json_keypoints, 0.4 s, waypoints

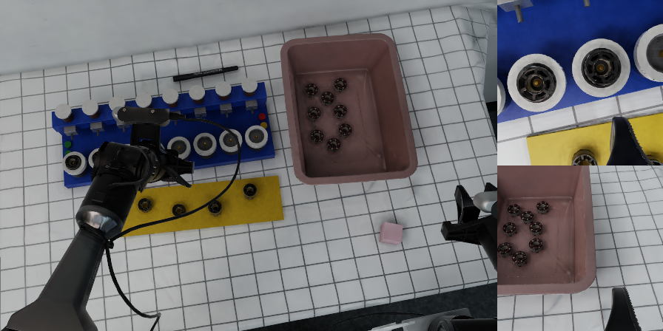R 209 -330 234, 82 -12 -56, -13 -99 1, 37. L 395 141 116, 31 -10 -95, -29 -96 0, 34. Camera 99 40 953, 29 -6 -95, -21 -98 0
{"right": {"points": [110.2, -315.8, 301.3, 212.4, -301.6, 233.8, 204.9, -358.1, 234.6]}, "left": {"points": [358.2, 152.1, 229.7, 387.5, 114.8, 116.2, 403.1, 166.4, 116.1]}}

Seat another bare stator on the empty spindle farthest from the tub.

{"right": {"points": [110.3, -315.8, 301.2, 212.6, -301.4, 233.7, 204.9, -358.5, 234.4]}, "left": {"points": [276.9, 79.0, 203.3, 312.1, 34.9, 94.0, 330.9, 85.4, 92.9]}}
